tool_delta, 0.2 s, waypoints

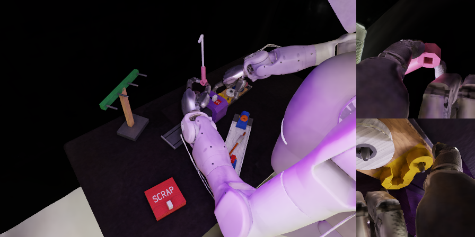R 228 677 746, -12 98 -14, 77 0 -64, 83, tips -68 -46 199, -66 -141 200, -28 -77 100, -9 -79 93, 10 -87 83. L 99 522 653, 58 -6 81, -80 12 59, 24, tips -48 80 195, -48 113 196, -23 75 103, -3 77 97, 16 85 87. Camera 703, 0 75 66, 100 1 0

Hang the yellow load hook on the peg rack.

R501500502500500500462t502493501i502505500l500500500 L500500500500500500476t500500500l500500500
